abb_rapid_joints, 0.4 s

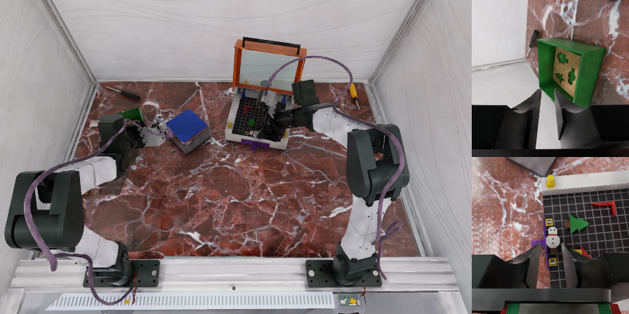R joints 13 114 78 -16 -47 -44, 432 -91 94, 24 81 -54, 96 -27 2, 33. L joints 0 89 39 20 1 78, 423 342 112, 86 -1 -51, -50 -21 -84, 18. Camera -120 2 857, 51 -1 -86, 0 -100 1
T_ROB_R: MoveAbsJ [13.2,113.5,77.8,-16.4,-46.5,-44.2], vmax, fine, tool0;
T_ROB_R: g_MoveTo 32.8;
T_ROB_L: MoveAbsJ [0.2,89.0,38.6,19.6,1.2,77.9], vmax, fine, tool0;
T_ROB_L: g_MoveTo 17.5;

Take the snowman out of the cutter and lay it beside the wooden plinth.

T_ROB_R: MoveAbsJ [12.4,113.7,77.7,-16.1,-46.6,-44.1], vmax, fine, tool0;
T_ROB_R: g_MoveTo 32.1;
T_ROB_L: MoveAbsJ [0.0,86.0,40.6,13.3,1.1,77.7], vmax, fine, tool0;
T_ROB_L: g_MoveTo 18.0;
